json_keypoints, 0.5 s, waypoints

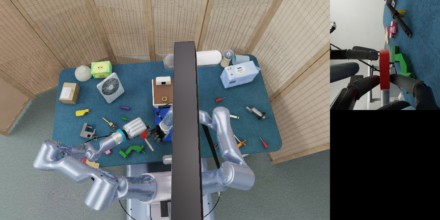R 280 110 78, -33 93 -17, 16 -13 -98, 11, tips 3 80 129, 5 117 135, -7 87 84, -25 86 81, -44 91 80. L 295 130 116, 5 -19 -98, 50 -85 19, 60, tips -1 54 138, 0 135 146, 11 83 87, 29 84 82, 48 90 80. Camera -38 22 1253, 37 -2 -93, -8 -100 -1
{"right": {"points": [318.7, -2.0, 98.8, 277.0, 111.5, 93.1, 282.0, 107.5, 62.6], "thumb": [2.8, 80.1, 129.1], "index": [5.4, 116.9, 135.2], "middle": [-6.9, 86.8, 83.7], "ring": [-25.1, 86.2, 80.7], "little": [-44.3, 91.0, 80.2]}, "left": {"points": [289.7, 152.5, 233.8, 315.1, 96.0, 123.5, 275.2, 164.0, 108.7], "thumb": [-0.7, 54.4, 137.6], "index": [0.1, 134.7, 145.9], "middle": [11.1, 82.8, 87.0], "ring": [29.0, 83.6, 82.3], "little": [47.7, 89.6, 80.0]}}

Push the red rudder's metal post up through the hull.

{"right": {"points": [318.6, -1.6, 98.7, 277.7, 111.1, 87.7, 280.9, 108.5, 68.2], "thumb": [2.8, 79.8, 129.2], "index": [5.4, 117.1, 135.3]}, "left": {"points": [290.9, 153.8, 238.9, 317.9, 95.2, 129.0, 274.8, 168.2, 113.3], "thumb": [-0.7, 54.5, 137.6], "index": [0.1, 134.5, 145.9]}}
